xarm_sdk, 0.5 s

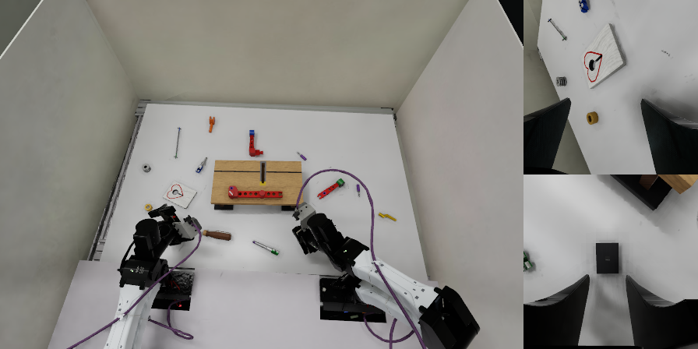R 167 -155 31, 52 42 -74, 64 -77 1, 44. L 208 298 63, 85 -20 -48, -52 -43 -74, 85. Camera -108 -23 984, 47 2 -88, 5 -100 0
right.set_servo_cartesian([167.3, -155.0, 30.8, 179.4, -42.1, 40.0])
right.set_gripper_position(441)
left.set_servo_cartesian([207.6, 298.1, 63.1, -123.4, -28.2, -85.9])
left.set_gripper_position(850)

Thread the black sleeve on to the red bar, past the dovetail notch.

right.set_servo_cartesian([178.3, -144.9, 22.4, 179.5, -44.9, 40.7])
right.set_gripper_position(446)
left.set_servo_cartesian([207.7, 298.0, 63.3, -123.3, -28.2, -85.9])
